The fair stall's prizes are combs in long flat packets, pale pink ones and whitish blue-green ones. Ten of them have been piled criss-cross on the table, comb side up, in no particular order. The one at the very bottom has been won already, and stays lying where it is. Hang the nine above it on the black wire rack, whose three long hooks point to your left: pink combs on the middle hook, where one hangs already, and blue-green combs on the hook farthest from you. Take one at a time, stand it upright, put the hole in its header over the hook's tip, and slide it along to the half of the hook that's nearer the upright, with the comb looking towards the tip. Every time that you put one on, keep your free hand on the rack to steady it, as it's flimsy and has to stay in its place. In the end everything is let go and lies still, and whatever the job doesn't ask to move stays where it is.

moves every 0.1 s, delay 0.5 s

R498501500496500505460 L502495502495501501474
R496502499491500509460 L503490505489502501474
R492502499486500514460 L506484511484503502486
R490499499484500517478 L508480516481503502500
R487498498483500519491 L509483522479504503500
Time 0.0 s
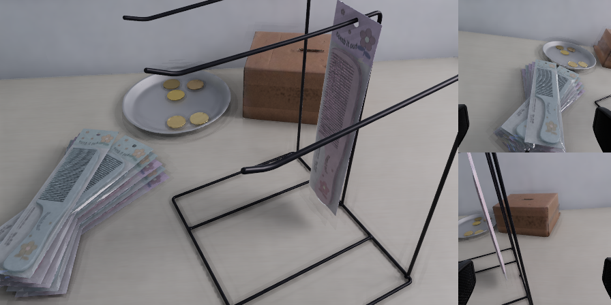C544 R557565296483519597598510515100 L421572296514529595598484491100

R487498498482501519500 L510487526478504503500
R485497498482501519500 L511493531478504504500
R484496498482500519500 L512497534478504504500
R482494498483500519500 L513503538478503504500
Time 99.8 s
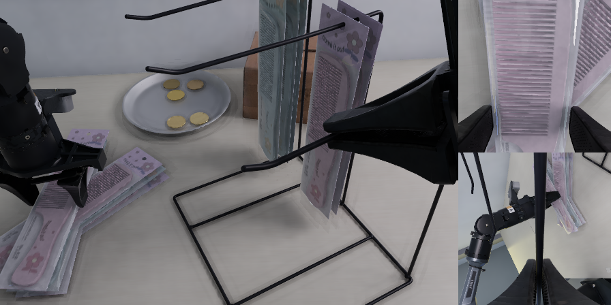C544 R514547298422546542527586456004 L437601334500600506600501491060

L510471493525514499500
L511472492524514497500
L512473492524515496500
L513473491523515495500
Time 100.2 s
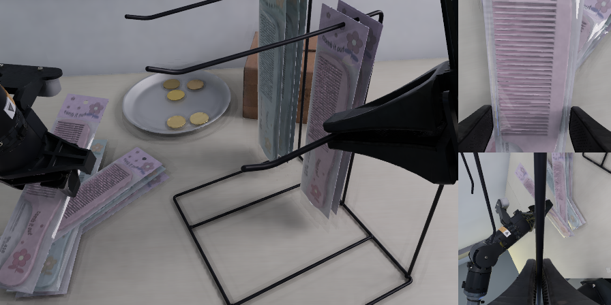C544 R514547298422546542527586456004 L439591330500595531598506479060

L514474490523516495500
L515474489523516494500
L517475488522516493500
L518475486521517491500
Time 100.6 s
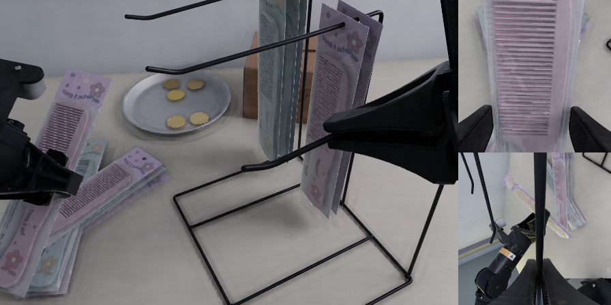C544 R514547298422546542527586456004 L442584326507586550594510468060

L520476485521518491500
L521476484520519490500
L521476483519519490500
L523477481516520489500
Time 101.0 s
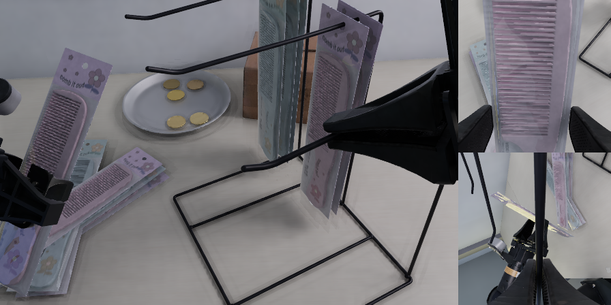C544 R514547298422546542527586456004 L445578321522572566589513456060

L525479478513521488500
L526484479508522488500
L524487482505520489500
L520490487502517492500
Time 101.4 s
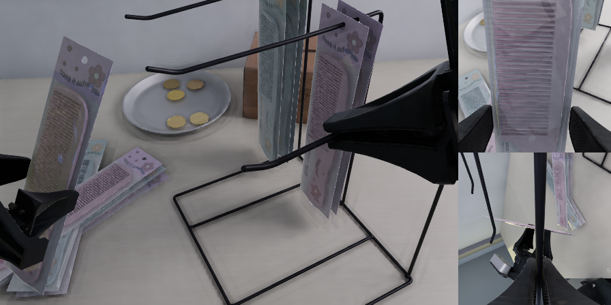C544 R514547298422546542527586456004 L451573315542555572581514443060

L517495492499514494500
L514500496496512495500
L512500499496510496500
L510497502497508497500
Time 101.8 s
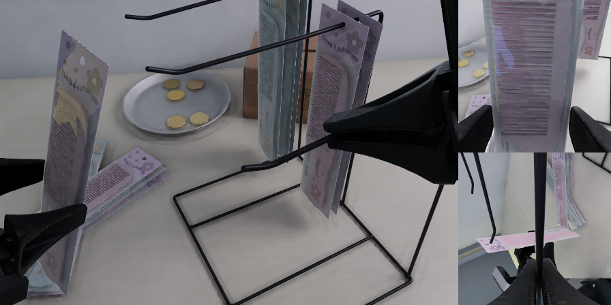C544 R514547298422546542527586456004 L458569308563539567568512428060

L508496505499505498500
L507496507500503498500
L508497509
L507496509501501498500
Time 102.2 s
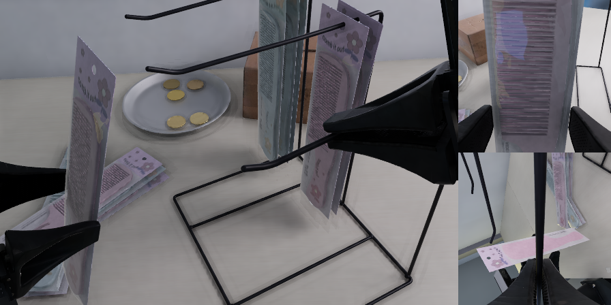C544 R514547298422546542527586456004 L464569304577536553556504417060

L505494509
L503493508
L503492506
L502492506503501499500
